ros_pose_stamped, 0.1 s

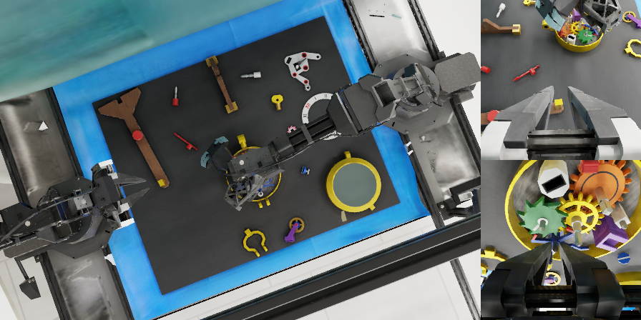R -91 -2 55, -22 -15 -96, 52 -85 1, 5. L 2 248 202, 0 -82 -58, -100 -1 1, 15. Camera -108 43 1361, 7 -2 -100, -35 -94 0
right_pose: {position: {x: -0.0913, y: -0.0024, z: 0.0551}, orientation: {x: 0.954, y: 0.268, z: -0.128, w: 0.041}}
right_gripper: {position: 0.0048}
left_pose: {position: {x: 0.0019, y: 0.2480, z: 0.2024}, orientation: {x: 0.633, y: -0.623, z: 0.323, w: 0.326}}
left_gripper: {position: 0.0152}

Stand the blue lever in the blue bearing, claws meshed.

right_pose: {position: {x: -0.0916, y: -0.0033, z: 0.0534}, orientation: {x: 0.954, y: 0.268, z: -0.128, w: 0.041}}
right_gripper: {position: 0.0181}
left_pose: {position: {x: 0.0018, y: 0.2480, z: 0.2025}, orientation: {x: 0.633, y: -0.623, z: 0.323, w: 0.326}}
left_gripper: {position: 0.0162}
